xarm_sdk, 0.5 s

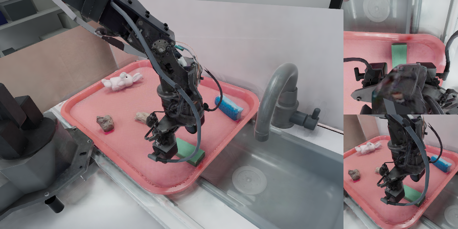R 173 -165 51, 1 1 -100, -100 -4 -1, 45. Camera 4 -359 316, 49 60 -64, 68 -72 -16
arm.set_servo_cartesian([172.8, -164.7, 50.8, -179.4, 0.4, -87.7])
arm.set_gripper_position(850)

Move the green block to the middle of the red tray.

arm.set_servo_cartesian([172.2, -164.6, 44.3, -179.9, 0.2, -88.1])
